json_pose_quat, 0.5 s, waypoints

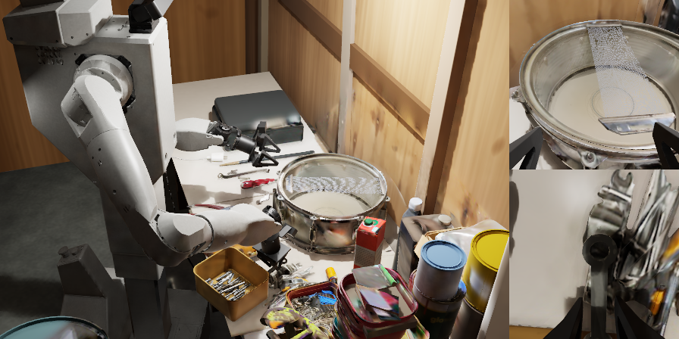R 480 -134 58, 11 16 -98, 81 -58 0, 26. L 450 240 226, 93 -2 -36, -2 -100 2, 89. Camera 580 -1529 1383, -10 82 -56, 99 12 0
{"right": {"position": [0.480, -0.134, 0.058], "rotation": [0.044, -0.885, -0.455, -0.086], "gripper": 0.026}, "left": {"position": [0.450, 0.240, 0.226], "rotation": [0.012, 0.824, -0.002, 0.567], "gripper": 0.089}}

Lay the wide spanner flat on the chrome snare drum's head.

{"right": {"position": [0.509, -0.073, 0.171], "rotation": [0.041, -0.908, -0.407, -0.093], "gripper": 0.000}, "left": {"position": [0.451, 0.238, 0.227]}}
